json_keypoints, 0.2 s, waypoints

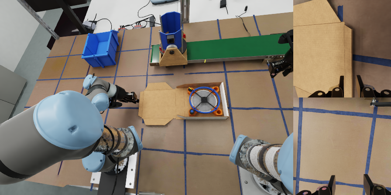R 417 -416 178, 0 0 -100, 12 -99 0, 47. L 341 285 46, 2 -50 -87, -3 87 -50, 22. Camera -2 2 859, 40 24 -89, 9 -97 -22
{"right": {"points": [416.6, -416.4, 297.9, 413.0, -383.2, 177.9, 421.1, -449.3, 177.8]}, "left": {"points": [339.0, 345.1, 149.9, 340.4, 303.5, 35.4, 341.6, 266.8, 56.5]}}

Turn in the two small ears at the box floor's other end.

{"right": {"points": [416.5, -416.3, 297.8, 413.0, -383.1, 177.9, 421.1, -449.2, 177.8]}, "left": {"points": [338.1, 335.4, 134.9, 339.4, 293.7, 20.4, 340.6, 257.2, 41.5]}}
